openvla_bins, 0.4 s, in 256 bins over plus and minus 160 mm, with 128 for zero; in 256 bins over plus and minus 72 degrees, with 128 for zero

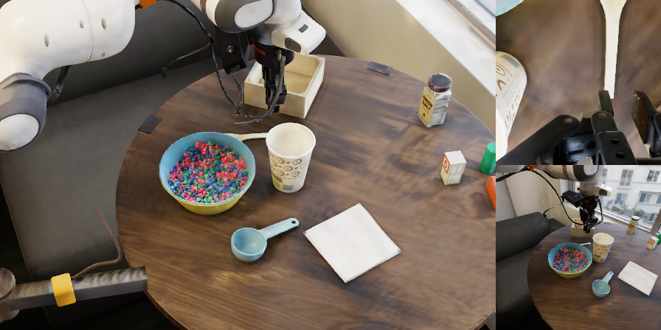R 47 -119 1408, 0 68 73, -15 -72 68, 22. Camera 1066, 0 -67 -75

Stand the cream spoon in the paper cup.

128 139 139 128 128 128 64
